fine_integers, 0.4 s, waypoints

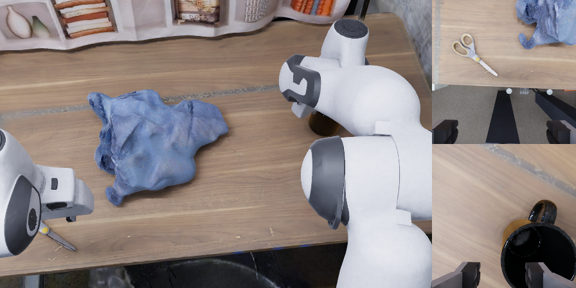R 612 -380 136, 0 1 -100, 48 -87 -1, 39. L 323 256 291, -4 0 -100, 2 -100 0, 78. Camera 2 -31 1127, 47 -6 -88, -12 -99 0
61214,-38038,13551,-30350,-7847,33,3934,32259,25572,29095,31406,291,-623,7784

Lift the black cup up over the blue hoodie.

61124,-37859,8859,-30402,-7806,1,3914,32257,25573,29094,31406,290,-624,7784
